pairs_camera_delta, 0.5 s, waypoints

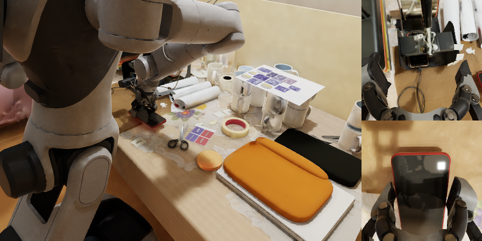R -161 -34 1091, -25 64 73, 72 -38 58, 84. L -273 -342 1184, 72 23 66, 51 47 -72, 106. Camera 617, 1 -83 -56

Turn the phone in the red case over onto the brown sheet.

R: position x=+16 y=-62 z=-37 rotation rx=-1.9 ry=+8.5 rz=+4.3 grip=-23
